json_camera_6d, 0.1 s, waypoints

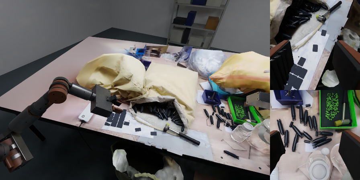R 641 86 694, 14 30 94, 95 23 -22, 62. L -82 89 657, 72 40 57, 21 65 -73, 41. Base. Camera 751, 1 -74 -67
{"right": {"position": [0.641, 0.086, 0.694], "rotation": [0.285, -0.926, 0.246, 0.947, 0.234, -0.218], "gripper": 0.062}, "left": {"position": [-0.082, 0.089, 0.657], "rotation": [0.659, -0.643, -0.390, 0.209, 0.654, -0.727], "gripper": 0.041}, "base": [0.000, 0.000, 0.000]}

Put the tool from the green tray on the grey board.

{"right": {"position": [0.641, 0.086, 0.694], "rotation": [0.282, -0.929, 0.241, 0.950, 0.234, -0.207], "gripper": 0.059}, "left": {"position": [-0.082, 0.089, 0.657], "rotation": [0.656, -0.647, -0.390, 0.211, 0.652, -0.728], "gripper": 0.041}, "base": [0.005, 0.000, 0.004]}
